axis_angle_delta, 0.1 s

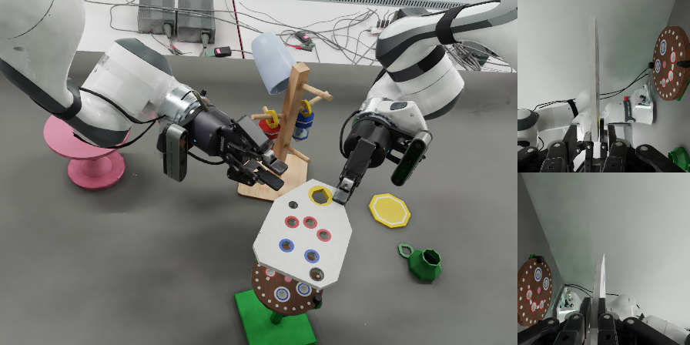R 257 -55 274, -81 58 -3, -2 2 100, 9. L 307 38 272, -71 -71 0, -1 0 -100, 34. Camera -116 197 787, 63 -19 -75, -13 -98 14

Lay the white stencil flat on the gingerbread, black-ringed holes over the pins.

right position: 0.2 0.1 -0.2; rotation: 0.37 0.03 0.93 0.2; gripper: 0.0
left position: 0.0 0.0 0.0; rotation: -0.41 0.17 -0.90 0.2; gripper: 3.4
